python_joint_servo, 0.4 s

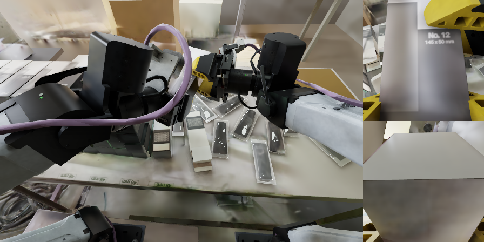R joints 14 80 53 17 -59 64, 331 -2 295, 29 95 -8, 27 -16 -95, 50. L joints -39 59 60 -33 -10 -5, 273 45 281, 76 -40 -52, -47 -88 -1, 57. Camera -17 -1 550, 62 7 -78, 6 -100 -4
right.servo_j([0.251, 1.390, 0.929, 0.304, -1.025, 1.122])
right.gripper.move(0.050)
left.servo_j([-0.673, 1.031, 1.045, -0.570, -0.168, -0.090])
left.gripper.move(0.057)

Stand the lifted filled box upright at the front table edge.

right.servo_j([0.248, 1.391, 0.940, 0.289, -1.036, 1.117])
right.gripper.move(0.040)
left.servo_j([-0.672, 1.032, 1.045, -0.566, -0.164, -0.091])
left.gripper.move(0.053)
